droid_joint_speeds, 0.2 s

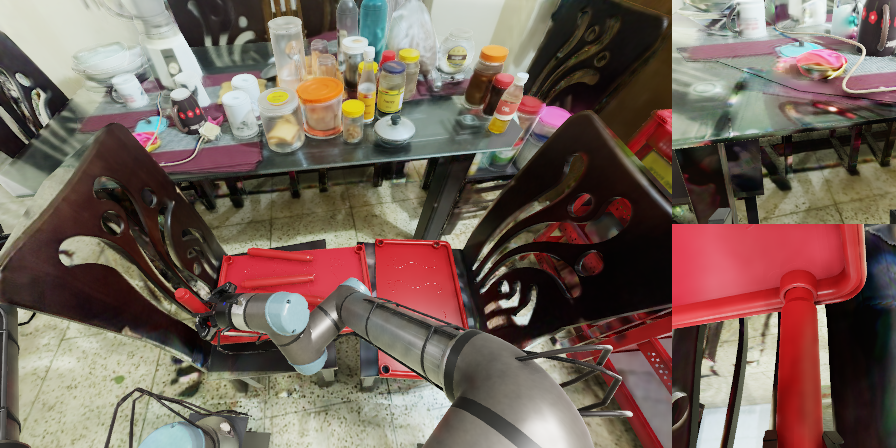R joints 137 -69 112 -189 -63 -19, 283 350 241, 16 85 -51, -98 17 -2, 27. L joints 139 -100 113 -150 -130 -148, 374 703 436, 85 1 -52, 0 -100 -2, 87. Camera 61 -20 909, 60 6 -80, 6 -100 -3

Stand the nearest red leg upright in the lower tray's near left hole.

[0.00, 0.00, 0.00, 0.01, 0.00, 0.00, 1.00, 0.00, 0.00, 0.00, 0.00, 0.00, 0.00, 0.00]
